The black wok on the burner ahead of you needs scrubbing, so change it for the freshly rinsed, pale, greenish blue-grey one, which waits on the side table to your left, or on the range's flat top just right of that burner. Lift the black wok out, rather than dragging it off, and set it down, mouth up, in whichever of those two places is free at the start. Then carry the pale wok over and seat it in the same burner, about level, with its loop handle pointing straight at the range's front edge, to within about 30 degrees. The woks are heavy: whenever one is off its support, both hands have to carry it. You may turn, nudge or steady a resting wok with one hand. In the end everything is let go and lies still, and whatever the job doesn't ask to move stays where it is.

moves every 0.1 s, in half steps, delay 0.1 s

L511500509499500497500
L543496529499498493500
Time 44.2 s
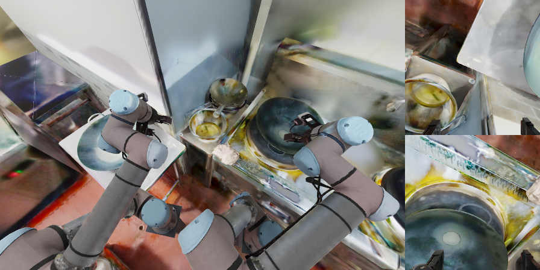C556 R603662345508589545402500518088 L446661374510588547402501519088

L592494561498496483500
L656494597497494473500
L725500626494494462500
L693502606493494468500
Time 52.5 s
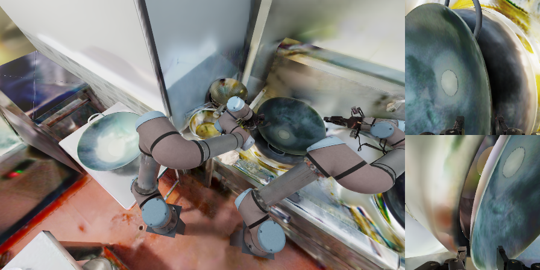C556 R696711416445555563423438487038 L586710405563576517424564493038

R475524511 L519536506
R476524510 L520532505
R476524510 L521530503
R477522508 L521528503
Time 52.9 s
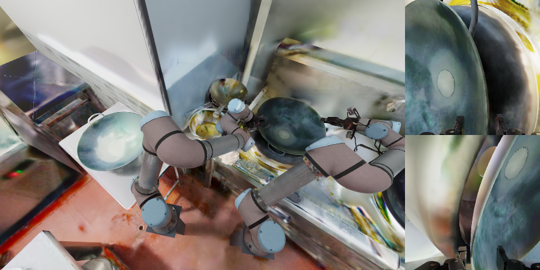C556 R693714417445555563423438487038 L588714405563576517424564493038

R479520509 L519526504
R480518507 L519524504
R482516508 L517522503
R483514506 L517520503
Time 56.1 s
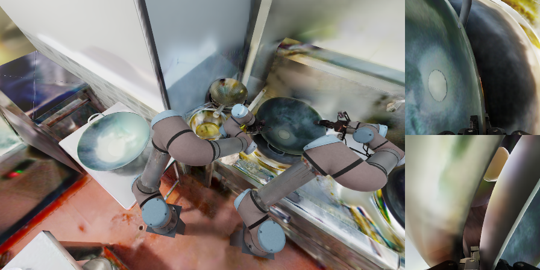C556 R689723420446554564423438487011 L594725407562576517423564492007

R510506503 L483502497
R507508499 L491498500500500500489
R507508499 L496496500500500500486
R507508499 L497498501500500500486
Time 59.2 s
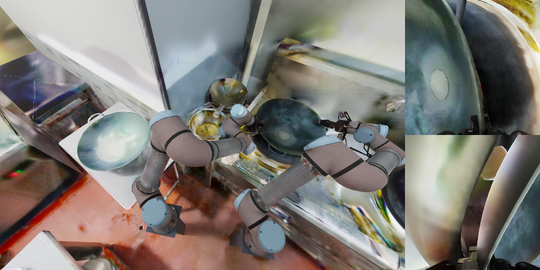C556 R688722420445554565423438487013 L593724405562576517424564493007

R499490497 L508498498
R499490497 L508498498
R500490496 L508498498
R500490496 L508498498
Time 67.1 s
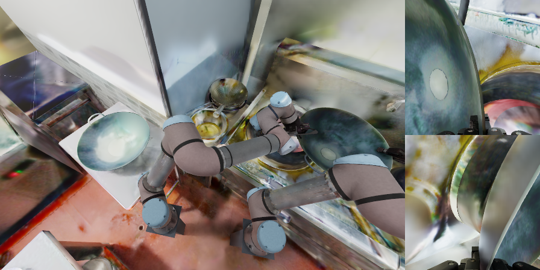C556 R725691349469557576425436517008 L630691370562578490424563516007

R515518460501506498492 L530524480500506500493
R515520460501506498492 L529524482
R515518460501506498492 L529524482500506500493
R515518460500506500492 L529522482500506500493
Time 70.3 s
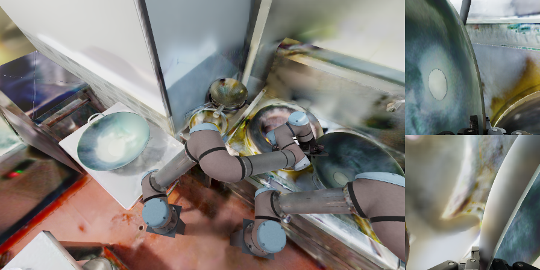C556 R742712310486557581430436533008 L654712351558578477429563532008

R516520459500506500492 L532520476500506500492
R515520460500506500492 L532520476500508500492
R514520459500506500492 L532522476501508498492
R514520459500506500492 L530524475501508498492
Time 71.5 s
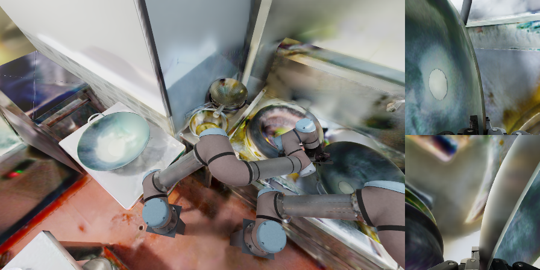C556 R748720295493557582433436538008 L663720343557578472432563537008

R512532466 L526534478500506500492
R511534467500506500492 L526536478500506500492
R511534467 L526536478
R511534467500506500492 L526536478501506498492
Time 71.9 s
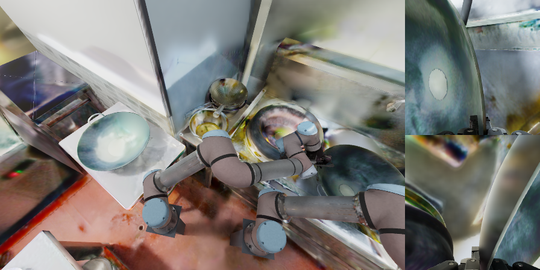C556 R750724290494557582434436540008 L666724340556578471433563539008

R511534467 L526536478
R510534469 L525534480501506498492
R507526476 L520526484
R505526482500504500492 L517526486
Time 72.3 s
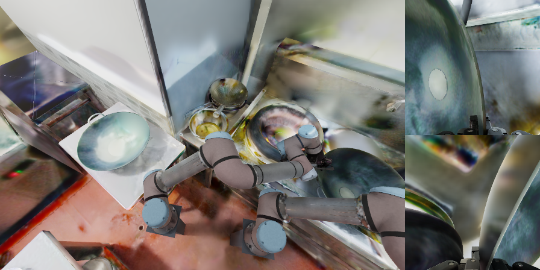C556 R751728286496557582435436541008 L669729338555578470434563541008

R503526486 L515528490
R503528490 L512528491
R502528492 L511530492
R501528494 L508528493
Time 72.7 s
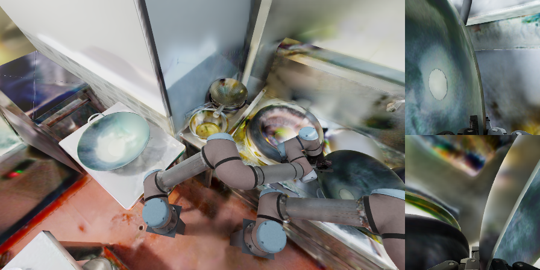C556 R752731284497557582435437542008 L670732337555578470434563541008

R501526494 L508526493
R500524496 L508524493
R500522496 L508524493500502500492
R500520496 L507524495
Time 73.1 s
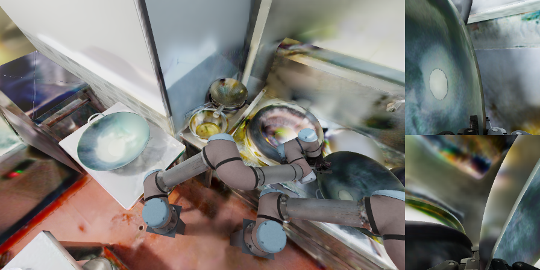C556 R752734284498557582435437542008 L671735337555578470434563541008

R499518497 L506522494
R499516497 L506518494
R499514497 L506516494
R499512497 L506514494
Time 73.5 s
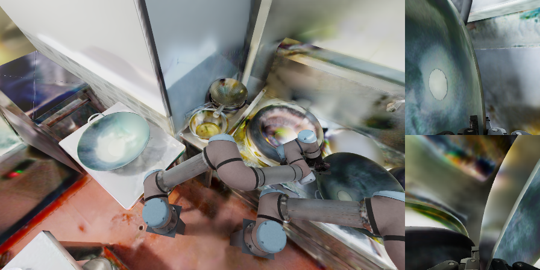C556 R752737283498557582435436542008 L671737336555578469434563542008

R499510497 L507514495
R499510497 L505512496
R498510499500502500492 L505512496
R498508499 L505510496
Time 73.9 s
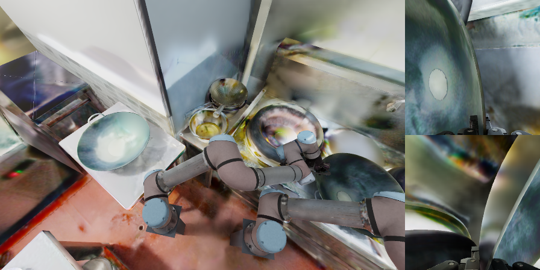C556 R753738283498557582435436542008 L671739336555578469434563542008

R498508499 L505510496
R498506499 L505510496
R498506499 L505510496
R498506499 L505510496
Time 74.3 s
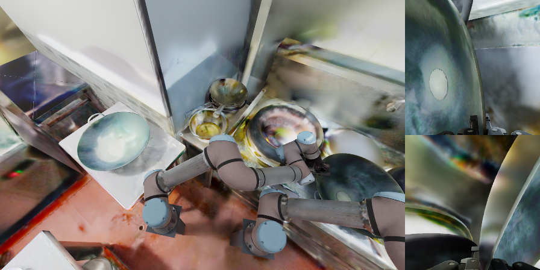C556 R753739282498557582435437543008 L671739336555578469435563542008

R498508499 L505512496
R500508500 L505512496
R500508500 L505512496
R500506500 L505510496
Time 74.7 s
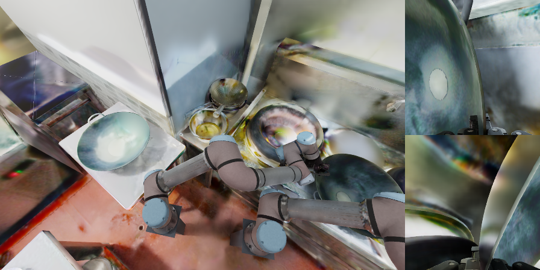C556 R753740282498557582436437543008 L672740336555578469435563542008

R500506500 L505510496
R497504501 L503512495
R497504501 L503512495
R497504501 L503512495
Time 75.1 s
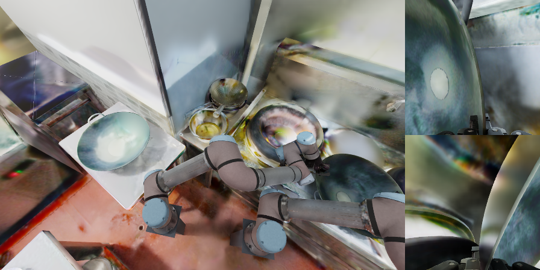C556 R753740282499557582436437543008 L672740336556577469435563542008

R497504501 L503512495
R497504501 L503512495
R497504501 L502512497
R496504503 L500512496
R497502501501500503531 L500512496499502502531
R497502501501500503531 L500512496499502502531
R497502501501500503531 L500510496499502502531
R498500499501500503531 L499510497499502502531
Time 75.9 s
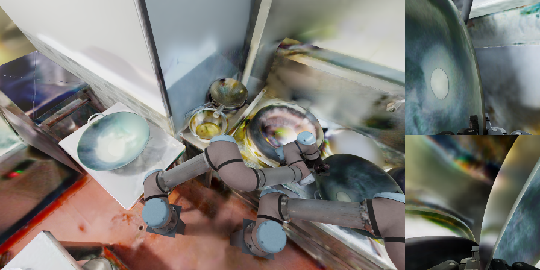C556 R753740282498557582436436543012 L672740336555577469435563542014

R503488490500500500521 L495492502499500502518
R507476483500500500506 L487480507
R515452465 L472452517
R523432451 L458424527
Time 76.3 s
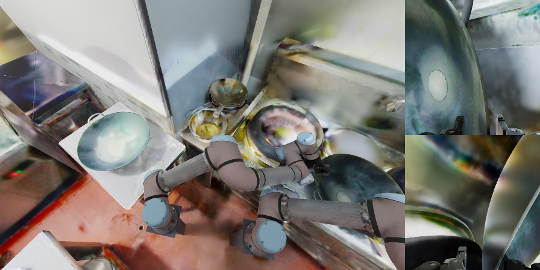C556 R753739281498557582436436543038 L671740336554578468435563542038

R523404442 L436396535
R521386438 L419378542
R497378464 L397370541
R474374490 L380368538
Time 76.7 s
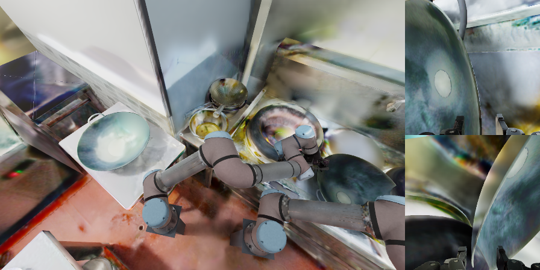C556 R756730275498556582436436543038 L665730340554578468435563542038

R471400502 L402400527
R453404526 L392404524
R438406541 L386406523
R424400558 L370400523
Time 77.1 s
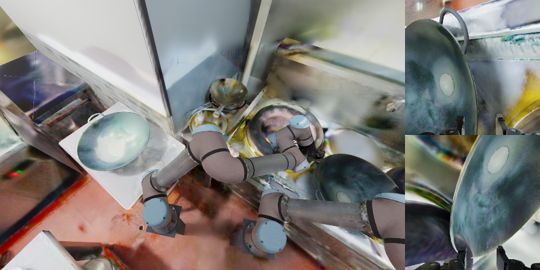C556 R753717274498557582436436543038 L652716344554578468435563542038

R411394572 L357392525
R428416558 L388416520
R423416564 L384416519
R420414570 L379414519
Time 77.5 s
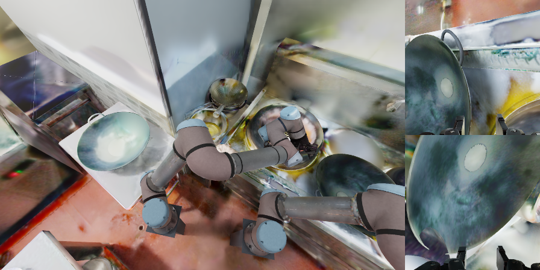C556 R744705281498557582436436543038 L637705346554578468435563542038

R409406580 L365406520
R400400588 L352400522
R419422571 L383422517
R415420574 L380420517
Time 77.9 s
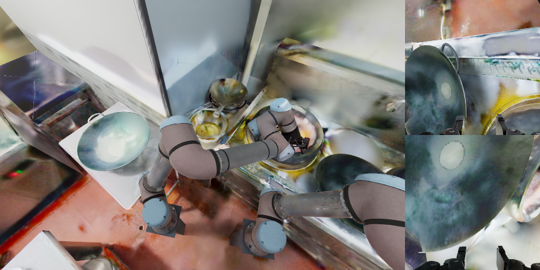C556 R734694290498557582436436543038 L622694349554578468435563542038

R412418579 L376418517
R403410588 L363410519
R393402596 L351402520
R415424574 L384422515
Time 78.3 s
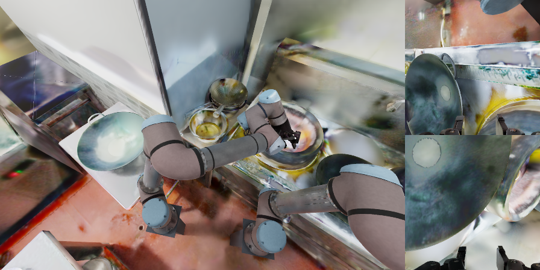C556 R724685299498557582436436543038 L607684351554578468435563542038

R411422576 L379422515
R408420582 L377418515
R399410590 L361412518
R390404599 L350404519
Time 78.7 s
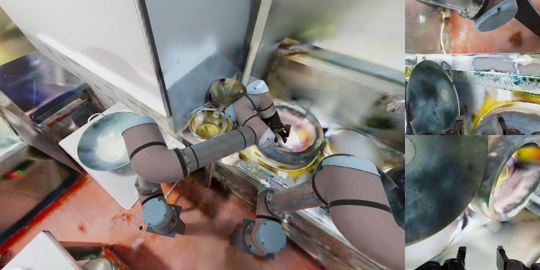C556 R713675308498557582436436543038 L592674353555578468435563542038

R412424579 L382424514
R408422582 L379422515
R406420585 L375420515
R397412593 L362412517
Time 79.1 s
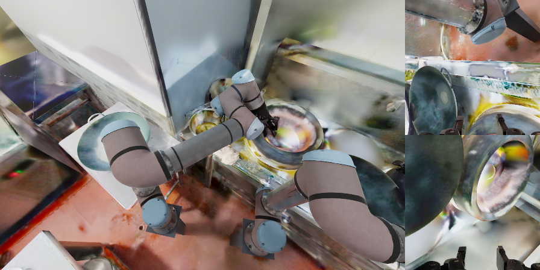C556 R702665319498557582436436543038 L576664356554578468435563542038

R388406602 L350404519
R412426579 L382422514
R419434571 L395432512
R428442563 L406438512
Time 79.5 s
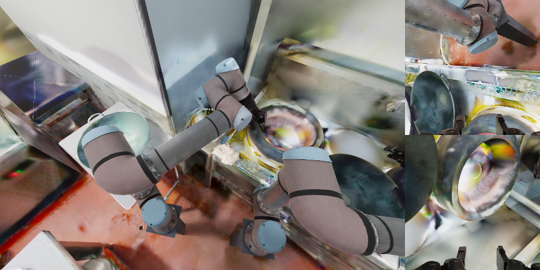C556 R690654330498557582436436543038 L560654358554578468434563542038

R438450553 L422448509
R447458546 L433454508
R464472532 L454468504
R477482521 L471480502
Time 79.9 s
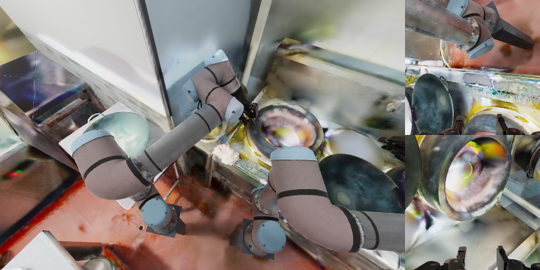C556 R682648337498557582436436543038 L550647359554578468435563542038

R486490513 L483488502
R492494507 L491492500
R494498503 L496494500
R496498503 L498496499
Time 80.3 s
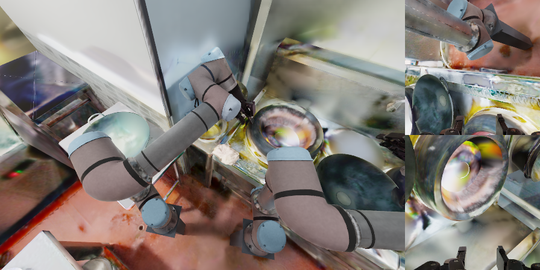C556 R680646338498557582436436543038 L548646359554578468435563542038

R496500503
hold
L490502506
L456510521503496499500
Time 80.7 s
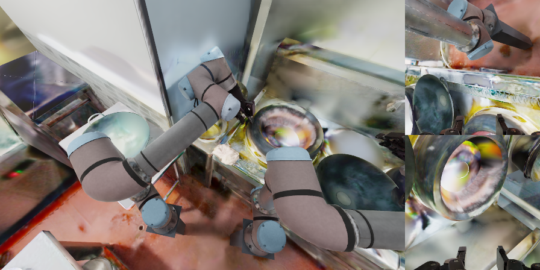C556 R680646338498557582436436543038 L547645359555578468435563542038

L406522541504492497500
L343536559505486498500
L284552566506480497500
L231566562509476496500
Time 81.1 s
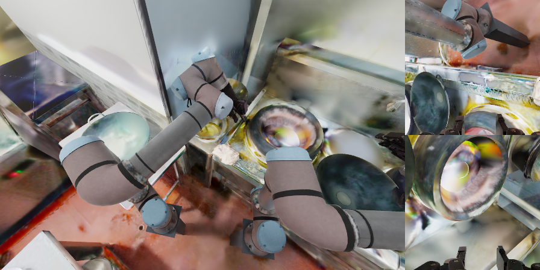C556 R680646338498557582436436543038 L535648365557578472434563541038

L279556546506480497500
L253566527509478496500
L237576503509474496500
L287564495506478497500
